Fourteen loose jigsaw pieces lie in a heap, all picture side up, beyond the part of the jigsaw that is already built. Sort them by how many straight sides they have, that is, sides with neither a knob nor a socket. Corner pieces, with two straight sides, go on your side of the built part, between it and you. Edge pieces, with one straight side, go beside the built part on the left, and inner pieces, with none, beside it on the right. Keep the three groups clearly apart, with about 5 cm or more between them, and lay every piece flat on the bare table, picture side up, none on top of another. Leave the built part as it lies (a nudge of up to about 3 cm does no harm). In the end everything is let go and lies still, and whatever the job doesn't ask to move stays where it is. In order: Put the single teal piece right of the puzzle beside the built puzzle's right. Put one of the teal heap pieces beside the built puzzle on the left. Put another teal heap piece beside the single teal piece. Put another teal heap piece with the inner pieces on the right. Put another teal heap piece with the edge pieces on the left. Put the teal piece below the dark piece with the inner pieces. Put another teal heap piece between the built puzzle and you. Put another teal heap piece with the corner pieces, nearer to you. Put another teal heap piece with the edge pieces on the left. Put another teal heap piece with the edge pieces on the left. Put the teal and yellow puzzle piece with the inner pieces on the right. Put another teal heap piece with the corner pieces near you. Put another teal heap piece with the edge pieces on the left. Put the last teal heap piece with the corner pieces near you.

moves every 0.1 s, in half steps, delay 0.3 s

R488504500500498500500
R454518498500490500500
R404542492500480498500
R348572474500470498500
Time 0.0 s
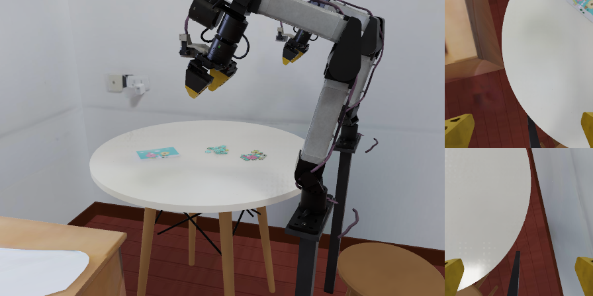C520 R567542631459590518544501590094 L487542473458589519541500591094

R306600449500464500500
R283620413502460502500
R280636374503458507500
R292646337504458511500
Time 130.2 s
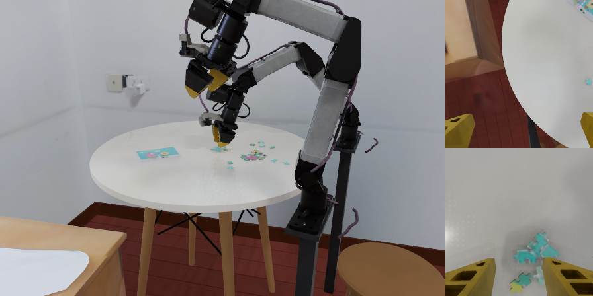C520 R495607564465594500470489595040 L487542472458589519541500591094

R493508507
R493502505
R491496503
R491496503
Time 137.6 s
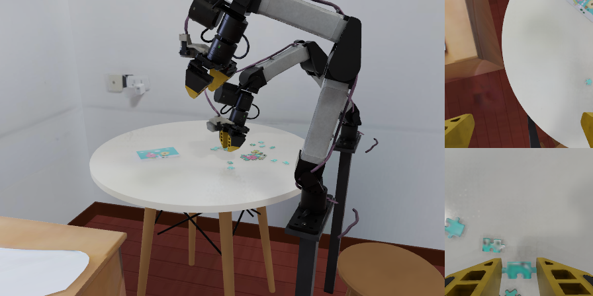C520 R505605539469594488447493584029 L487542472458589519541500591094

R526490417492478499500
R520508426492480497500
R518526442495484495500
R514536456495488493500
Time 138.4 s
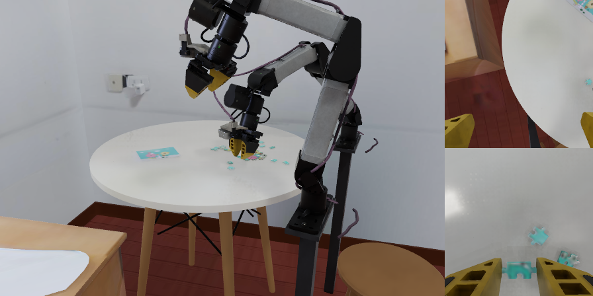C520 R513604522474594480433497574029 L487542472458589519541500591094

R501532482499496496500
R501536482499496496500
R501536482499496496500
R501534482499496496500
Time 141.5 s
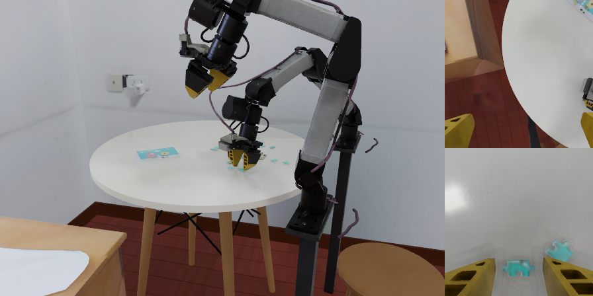C520 R514610518477595478430500572040 L487542472458589519541500591094

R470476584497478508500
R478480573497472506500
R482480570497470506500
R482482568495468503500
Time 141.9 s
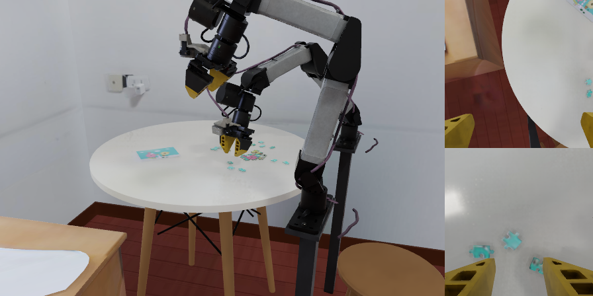C520 R506603529473592473427498568040 L487542472458589519541500591094

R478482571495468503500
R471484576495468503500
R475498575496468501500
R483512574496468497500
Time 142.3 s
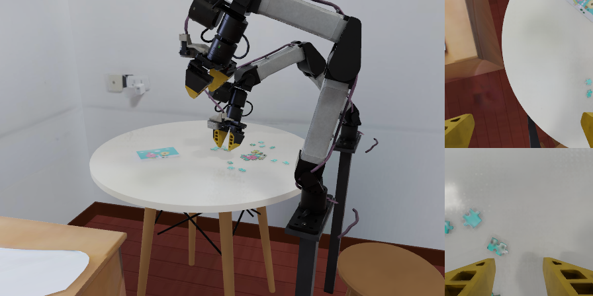C520 R500602542473591469420497560040 L487542472458589519541500591094

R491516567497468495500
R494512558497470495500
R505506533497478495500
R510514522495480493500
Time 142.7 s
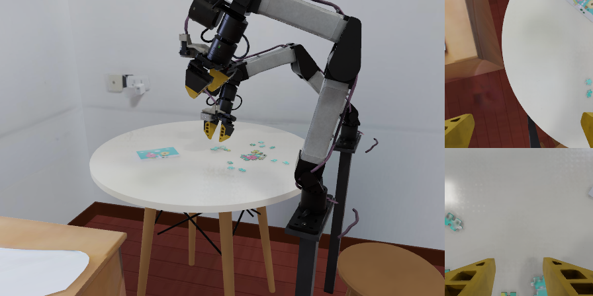C520 R492601557474590465413493549040 L487542472458589519541500591094

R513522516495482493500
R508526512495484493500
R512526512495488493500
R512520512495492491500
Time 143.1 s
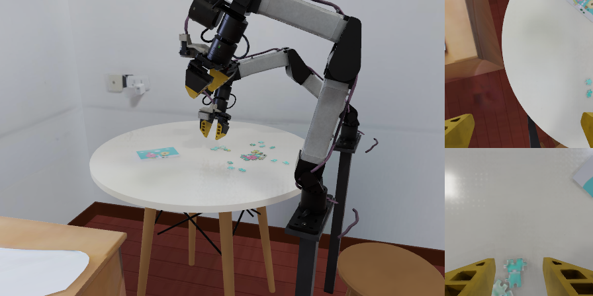C520 R489602564476589462409492541040 L487542472458589519541500591094

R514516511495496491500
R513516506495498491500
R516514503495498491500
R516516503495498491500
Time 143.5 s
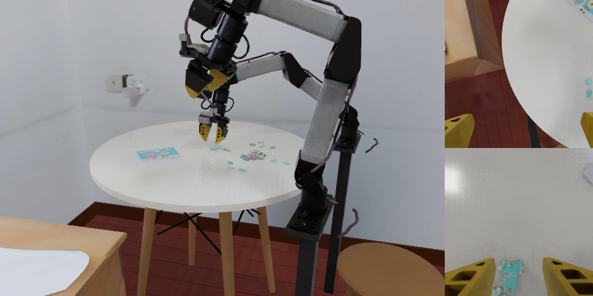C520 R489606565478590461407493537040 L487542472458589519541500591094

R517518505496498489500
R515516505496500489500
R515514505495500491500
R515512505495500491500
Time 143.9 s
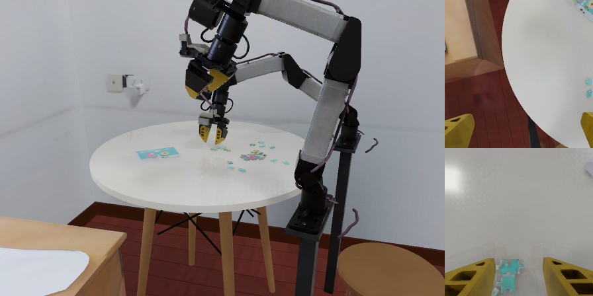C520 R489607566479590461407494536040 L487542472458589519541500591094

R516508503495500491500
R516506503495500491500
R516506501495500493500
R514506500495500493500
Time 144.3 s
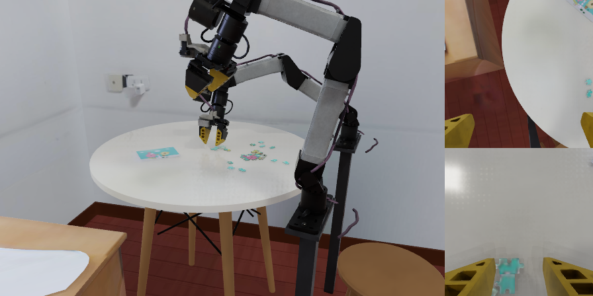C520 R489609567480590461407495536040 L487542472458589519541500591094

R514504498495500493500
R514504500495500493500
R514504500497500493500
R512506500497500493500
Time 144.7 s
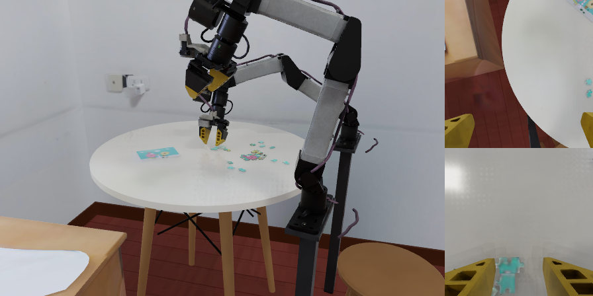C520 R489609567481590461407496536040 L487542472458589519541500591094

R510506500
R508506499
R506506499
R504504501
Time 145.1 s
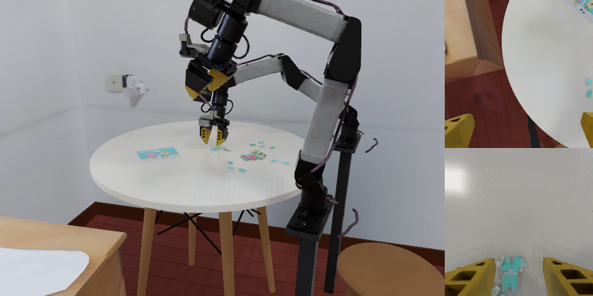C520 R490609567482590460407498536040 L487542472458589519541500591094

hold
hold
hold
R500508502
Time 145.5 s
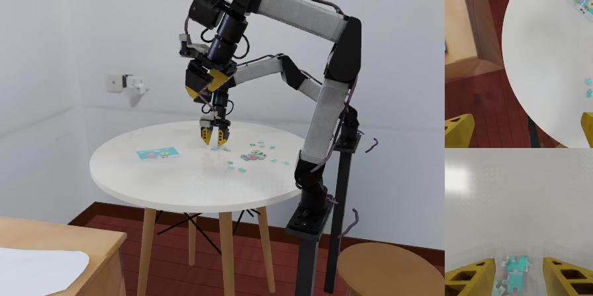C520 R491610567484590459407500536040 L487542472458589519541500591094

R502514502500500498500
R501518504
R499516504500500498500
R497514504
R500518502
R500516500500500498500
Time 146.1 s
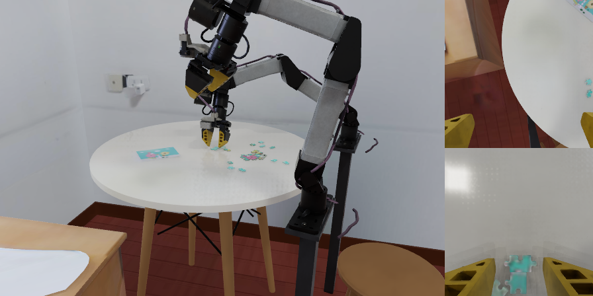C520 R492611567485590459407501536040 L487542472458589519541500591094

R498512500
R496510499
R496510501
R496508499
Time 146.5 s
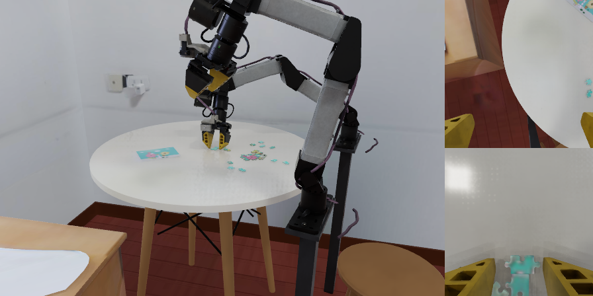C520 R493613567487590459407503536040 L487542472458589519541500591094

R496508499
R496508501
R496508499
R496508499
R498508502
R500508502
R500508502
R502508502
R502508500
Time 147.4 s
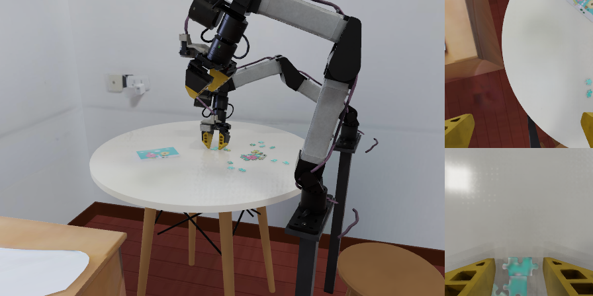C520 R492613567486590459407502536040 L487542472458589519541500591094

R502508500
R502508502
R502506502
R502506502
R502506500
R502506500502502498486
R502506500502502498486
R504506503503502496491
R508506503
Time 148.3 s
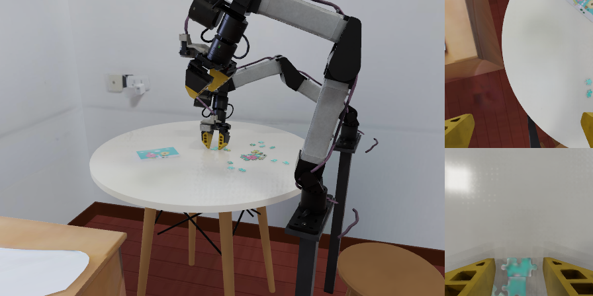C520 R491613567485590459407501536034 L487542472458589519541500591094

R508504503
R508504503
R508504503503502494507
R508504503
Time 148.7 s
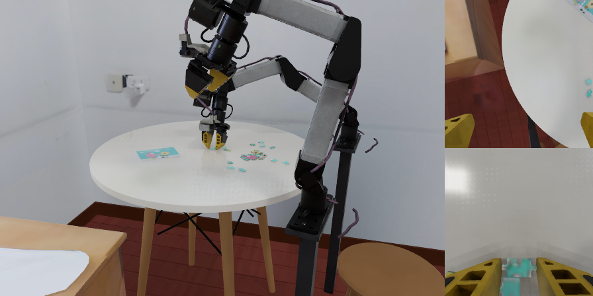C520 R490613568484590459407500536029 L487542472458589519541500591094

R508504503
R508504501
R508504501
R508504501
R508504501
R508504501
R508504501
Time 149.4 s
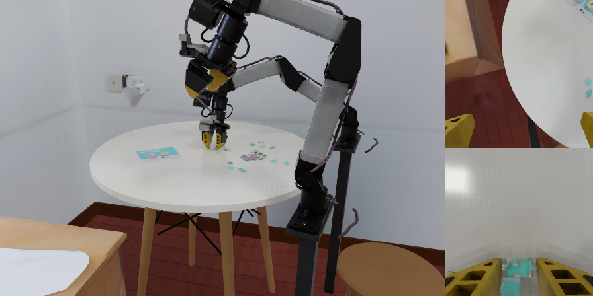C520 R490613568484590459407500536029 L487542472458589519541500591094

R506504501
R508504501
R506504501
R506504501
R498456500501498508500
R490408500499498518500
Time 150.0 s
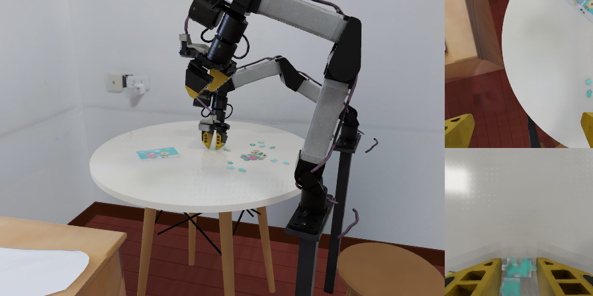C520 R490613568484590459407501537029 L487542472458589519541500591094

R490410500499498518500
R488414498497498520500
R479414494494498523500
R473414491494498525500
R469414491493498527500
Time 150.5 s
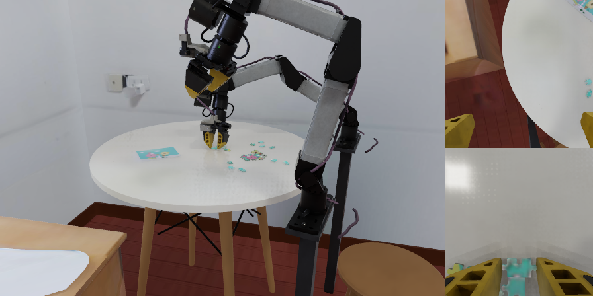C520 R493613569488592462407503537029 L487542472458589519541500591094

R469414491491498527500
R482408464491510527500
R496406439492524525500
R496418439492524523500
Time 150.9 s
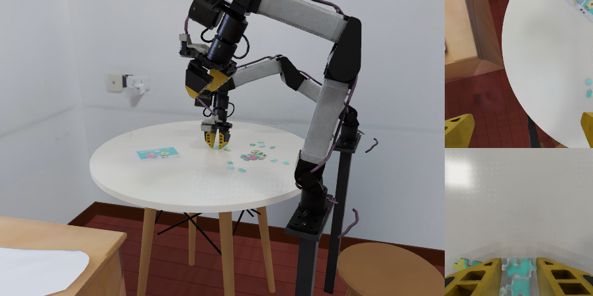C520 R494613569488592463407503538029 L487542472458589519541500591094

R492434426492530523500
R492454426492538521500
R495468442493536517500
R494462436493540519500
